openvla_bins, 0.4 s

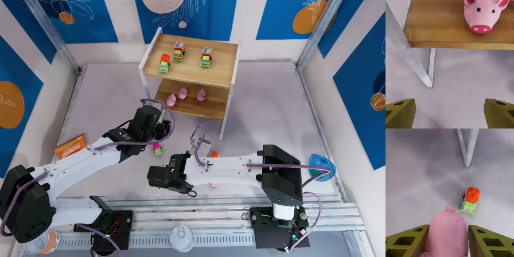R 22 102 768, 27 -27 93, 93 34 -17, 31. L -129 -23 812, 17 -31 93, 98 17 -12, 57. Camera 850, -1 -50 -87

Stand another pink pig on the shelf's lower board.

144 100 111 128 122 121 69 115 147 149 132 113 104 160
